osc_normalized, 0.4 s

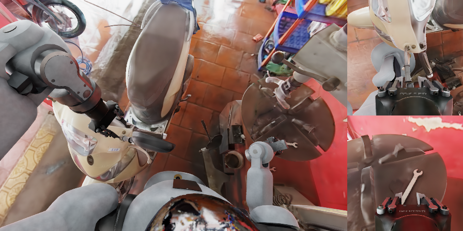R 356 -528 33, 33 -69 -64, -92 -38 -6, 34. L 221 214 448, -10 -19 -98, 92 -40 -2, 37. Camera 95 34 962, 36 4 -93, 12 -99 0

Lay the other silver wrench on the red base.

[0.023, -0.043, -0.038, 0.009, 0.003, 0.005, 0.32, 0.000, 0.000, 0.000, 0.000, 0.000, 0.000, 0.25]
